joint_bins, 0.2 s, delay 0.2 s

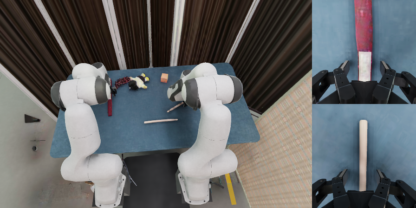R joints 3 24 -1 -134 1 158 15, 513 -239 21, 0 -1 -100, -86 -52 0, 57. L joints 0 33 5 -116 -6 149 141, 595 311 23, 0 0 -100, -6 100 0, 63. Camera -169 -24 1135, 52 -1 -86, -4 -100 -1

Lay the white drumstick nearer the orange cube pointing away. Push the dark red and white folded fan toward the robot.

128 128 128 128 128 128 128 170 128 128 128 128 128 128 128 189
